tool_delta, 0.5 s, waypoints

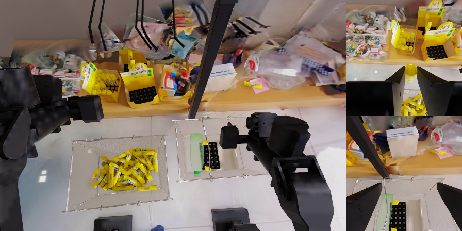R 220 491 159, -5 68 73, 100 3 4, 86. L -271 410 192, -9 77 64, 99 3 10, 15. Camera 814, 0 93 36, 100 0 0

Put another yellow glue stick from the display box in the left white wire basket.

R500500500 L342524602496447502496
